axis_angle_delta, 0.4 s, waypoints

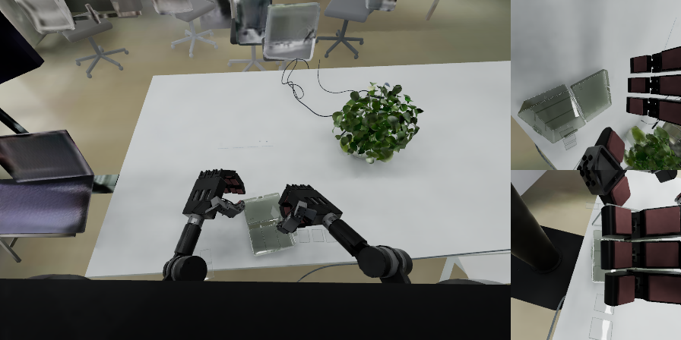R 420 -64 176, 8 98 -16, 55 -17 -82, 0, tips -16 95 158, -22 82 114, -24 101 90, -23 121 67. L 516 77 175, 29 -95 7, -82 -22 53, 60, tips -23 -99 156, -25 -155 168, -28 -181 147, -27 -199 119. Base. Camera 110 -2 933, 57 3 -82, 2 -100 -2

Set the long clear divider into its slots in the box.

right position: 0.2 0.1 -4.0; rotation: -0.60 -0.75 -0.29 26.6; thumb: -0.1 0.0 0.0; index: 0.0 0.0 0.0; middle: 0.1 0.0 0.0; ring: 0.0 0.0 0.0
left position: 1.9 0.1 -3.1; rotation: -0.46 0.71 0.53 27.2; gripper: 5.9; thumb: 0.0 0.0 0.0; ring: 0.0 0.0 0.0
base: 0.0 0.0 0.0
